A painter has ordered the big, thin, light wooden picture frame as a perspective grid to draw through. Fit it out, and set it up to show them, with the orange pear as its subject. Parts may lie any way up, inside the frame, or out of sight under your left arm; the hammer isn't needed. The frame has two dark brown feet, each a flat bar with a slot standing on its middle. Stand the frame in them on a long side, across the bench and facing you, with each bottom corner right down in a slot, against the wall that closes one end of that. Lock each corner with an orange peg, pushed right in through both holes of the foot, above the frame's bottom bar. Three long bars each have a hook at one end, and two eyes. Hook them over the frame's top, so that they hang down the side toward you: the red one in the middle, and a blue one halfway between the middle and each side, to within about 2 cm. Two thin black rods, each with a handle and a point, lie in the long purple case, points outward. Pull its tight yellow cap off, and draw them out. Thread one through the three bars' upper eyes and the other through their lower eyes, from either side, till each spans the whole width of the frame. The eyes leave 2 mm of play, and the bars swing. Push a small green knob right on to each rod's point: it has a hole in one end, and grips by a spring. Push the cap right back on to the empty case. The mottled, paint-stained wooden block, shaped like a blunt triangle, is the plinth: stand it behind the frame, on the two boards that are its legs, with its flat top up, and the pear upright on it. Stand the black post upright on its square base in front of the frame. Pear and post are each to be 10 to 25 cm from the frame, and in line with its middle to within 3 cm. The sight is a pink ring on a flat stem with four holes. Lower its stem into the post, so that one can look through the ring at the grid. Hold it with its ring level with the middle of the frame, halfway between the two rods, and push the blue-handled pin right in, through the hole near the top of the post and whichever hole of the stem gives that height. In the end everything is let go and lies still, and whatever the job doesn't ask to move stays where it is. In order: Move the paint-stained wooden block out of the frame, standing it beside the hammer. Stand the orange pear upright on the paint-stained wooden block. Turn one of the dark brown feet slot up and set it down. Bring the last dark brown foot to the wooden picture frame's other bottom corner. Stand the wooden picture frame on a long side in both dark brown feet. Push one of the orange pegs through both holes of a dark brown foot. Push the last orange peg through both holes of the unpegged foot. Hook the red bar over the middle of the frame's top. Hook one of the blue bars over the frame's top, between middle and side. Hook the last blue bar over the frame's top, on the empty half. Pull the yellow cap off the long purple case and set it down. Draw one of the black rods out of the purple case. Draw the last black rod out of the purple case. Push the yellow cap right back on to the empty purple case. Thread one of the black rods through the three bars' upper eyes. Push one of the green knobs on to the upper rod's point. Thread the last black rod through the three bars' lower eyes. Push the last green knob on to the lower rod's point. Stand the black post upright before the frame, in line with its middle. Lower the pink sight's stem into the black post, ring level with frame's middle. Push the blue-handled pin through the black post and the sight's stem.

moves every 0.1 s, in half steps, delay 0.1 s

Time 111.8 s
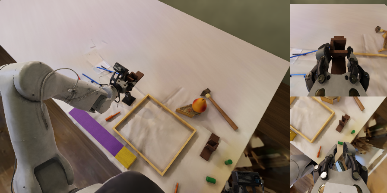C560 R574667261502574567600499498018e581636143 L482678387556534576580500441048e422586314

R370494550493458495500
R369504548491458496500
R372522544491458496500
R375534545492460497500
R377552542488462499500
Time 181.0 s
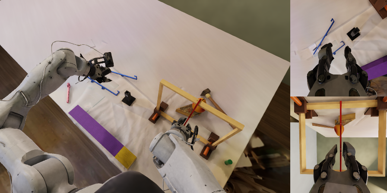C560 R546671316545567559422498563017e544583221 L452676388548582531525521405035e375632305

R532466414535556536500 L556576595520546564500
R547490426538560543500 L552578590518544561500
R558504429538562548500 L541578578514534549500
R558506429540562547500 L533576564511526537500
R555506433541560548500 L516570544507514521500
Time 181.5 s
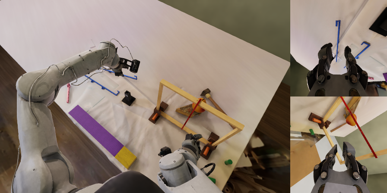C560 R555666297550566556473451582017e552577204 L466693410518592534474538411035e409615326

R553506434542558550500e588534431 L507566526503504510500
R553508434543556552500e594548421 L495550516
R547514435543554556500 L497536508
R547512435540554558500 L496518505e519500501
R548512437540552560500 L496508502e516494501
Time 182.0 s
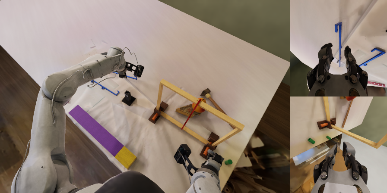C560 R569666281548567557541425552017e571587184 L469705415514593535468538413035e421620329

R549510438540548563500 L493500504
R547510435535546567500e549620361 L497498504
R549504438532542569500e530638358
R548506441531538572500
R546502446529534568500
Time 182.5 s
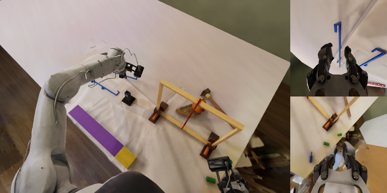C560 R581668266532572561590457504017e582612153 L468705416513593536468538413035e423619329

R547500451526530563500
R535498464520522546500
R527500474512516532500 Le511490499
R511500487507508517500 Le511490499
R507498496503502505500 L496498502
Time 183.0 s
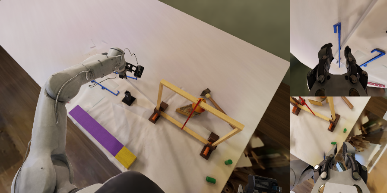C560 R590669256513571569598499481017e577635136 L469705415513593535468538413035e423619329

hold
hold
hold
hold
hold
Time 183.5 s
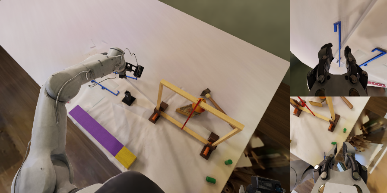C560 R590669256513571569598501481017e577636135 L468705415513593536468538413035e424618329

hold
hold
hold
L502514504
L502526508
L500538509
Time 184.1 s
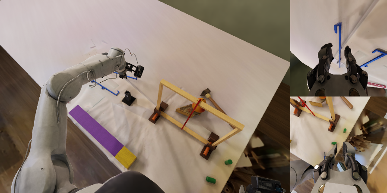C560 R590668256513571569598501481017e577636135 L469707416514592536468538413035e425619329

L500540509
L500536509
L499530507
L498522505
L500516504
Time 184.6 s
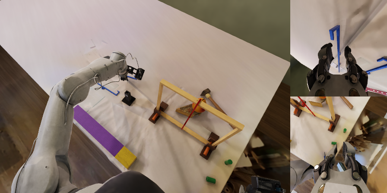C560 R590668256513571569598501481017e577636135 L469715418513593535468538413035e430625330

L499508503e515504499
hold
L495500503
hold
hold
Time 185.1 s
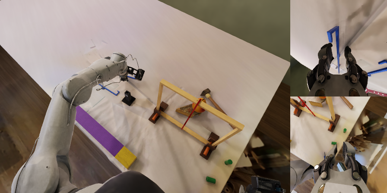C560 R590668256513571569598501481017e577636135 L469716418513592536468538413035e431626330

hold
hold
L498500501499500503465
L500500500499500503465
L500500500500500500477
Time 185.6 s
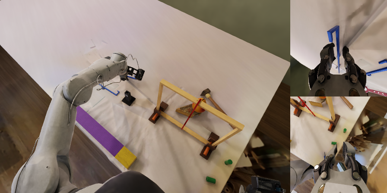C560 R590668256513571569598501481017e577636135 L469716418512593535468537413015e432626330

L497500499500500500494
L497500499500500500493
L500500500500500500493
L500482500
L500464500
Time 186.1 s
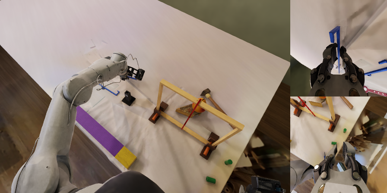C560 R590668256513571569598501481017e577636135 L469716418512593535468537413007e431624329

L503434485500500500493
L507416467498502501493
L519414429496506500493
L526424398494508501493
L529436379492512502493
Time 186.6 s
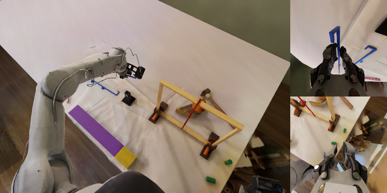C560 R590668256513571569598501481017e577636135 L470701408510594532466534412007e422612327

L530440376492512502493
L529446374492510502493e456446467
L529450374494510501493e465450467
L529458374493512504493
L533464372493512504493
